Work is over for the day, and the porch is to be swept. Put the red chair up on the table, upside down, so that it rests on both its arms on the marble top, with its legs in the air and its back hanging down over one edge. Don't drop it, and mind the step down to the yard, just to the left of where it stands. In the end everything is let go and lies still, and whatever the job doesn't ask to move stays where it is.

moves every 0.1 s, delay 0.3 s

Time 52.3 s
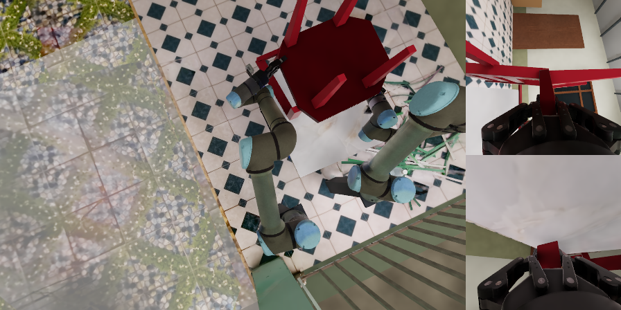C584 R675793378504555584400499506046 L559752386578492562497400491032

R502502500 L501503501
R502502500 L501502500
R501502500 L501502500
R501502500 L500502500
R501502500499500499490 L500503501
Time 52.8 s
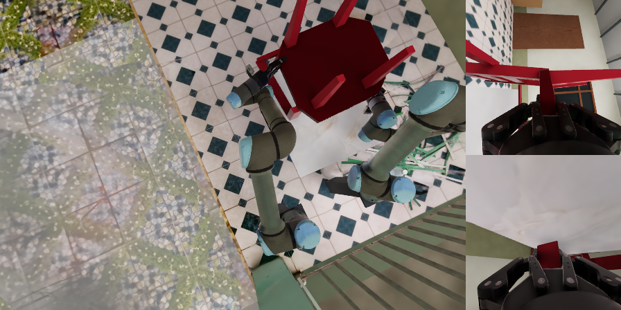C584 R675794378504554584400499506047 L559753386578492562496400492032

R502502500 L500504501
R502501500 L500504501
L500503500
L500503500
L500503500
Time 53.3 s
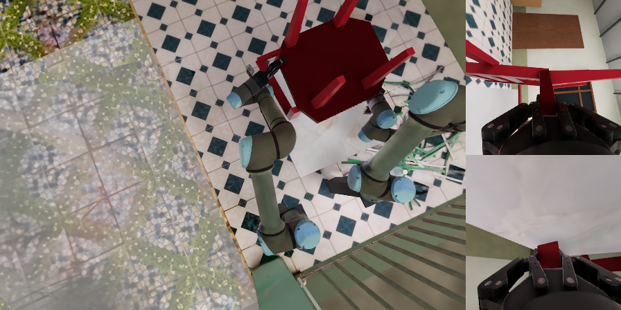C584 R675795377504555583400500505046 L559753386578491562496401491032

L500503501
L500503501
L500503501
L499503500
L499503500
R501500500501501500517 L499503500500500500532
R501500500501501500517 L500503500500500500532
R501500500500501500517 L500503500500500500532
R500500500500500500513 L499502500500500500524
L499501500500500500511
hold
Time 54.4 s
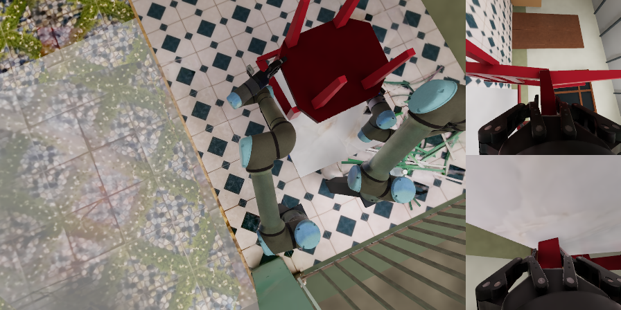C584 R676795377505555584400500506057 L559754386578491562496401491046

hold
hold
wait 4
R499493490500500500524 L493493494499500502524
R499487481500500500524 L485486488497500503524
R498478470499500500523 L475478481495499507523
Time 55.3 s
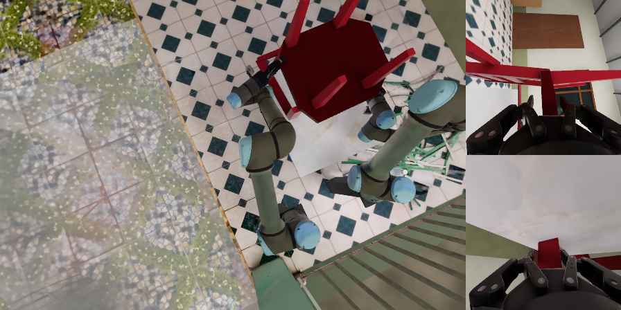C584 R676795377505554584400500506064 L559754386578491562496400491064

R498476467498500500510 L472475478493498509510
R498473466496500500500 L470473476492496511500
R498473468495500500500 L471472476492495510500
R499475474496500500500 L474475480494496508500
R499478478497500500500 L478478483496497506500
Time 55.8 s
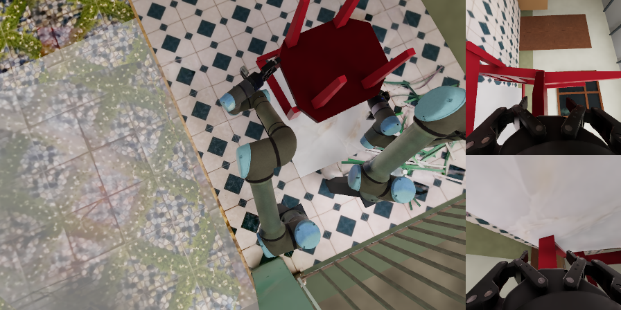C584 R675788366505556582400500506088 L550747379577503564505400499087

R500488488 L488488491498498503500
R499494495 L495494496
hold
hold
hold
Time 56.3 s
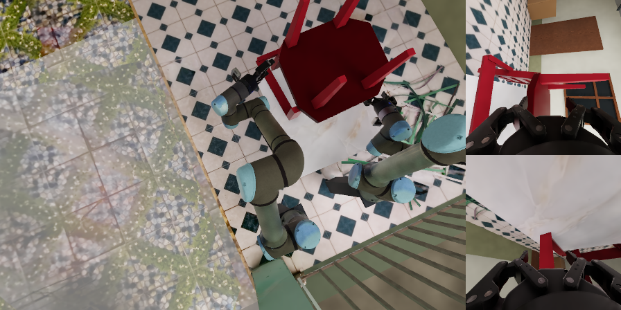C584 R675779356505561579400500506088 L541738372573516567515401507087

hold
hold
hold
hold
hold
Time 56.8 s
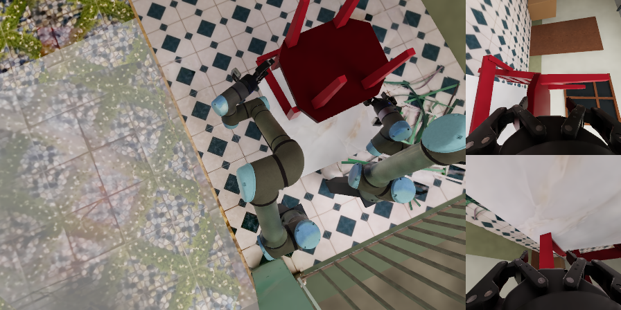C584 R675779356505561579400500506088 L541738372572516567515401507087

hold
hold
hold
hold
hold
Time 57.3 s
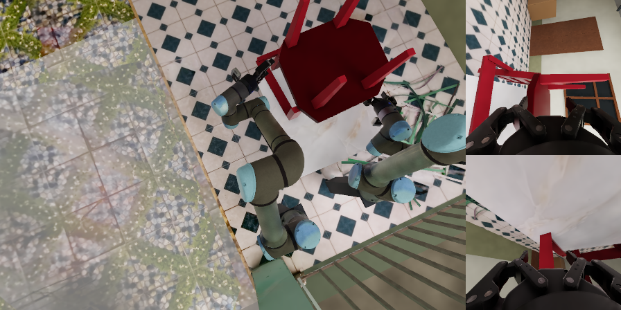C584 R674779356505561579400500506088 L541738372572516567515401507087

done
